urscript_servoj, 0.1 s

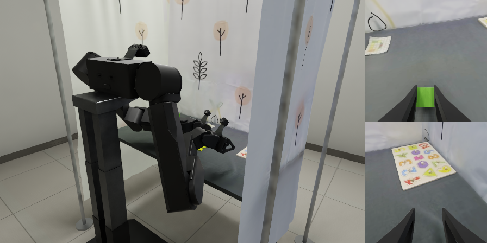R joints 13 25 21 -125 -1 -53 48, 332 -300 114, 82 -34 -45, -39 -92 0, 38. L joints 39 -2 -71 73 33 54 -32, 542 -51 49, 85 -11 -51, -18 -98 -8, 23. Camera -559 -776 589, 72 60 -34, 64 -77 0
servoj([0.2199, 0.4412, 0.3681, -2.1895, -0.0227, -0.9182, 0.8401]) # right
rq_move(159) # right
servoj([0.6726, -0.0326, -1.2327, 1.2822, 0.5743, 0.9357, -0.5648]) # left
rq_move(196) # left

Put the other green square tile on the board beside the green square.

rq_move(157) # right
servoj([0.6518, -0.0771, -1.2017, 1.3004, 0.5703, 0.9674, -0.5398]) # left
rq_move(211) # left
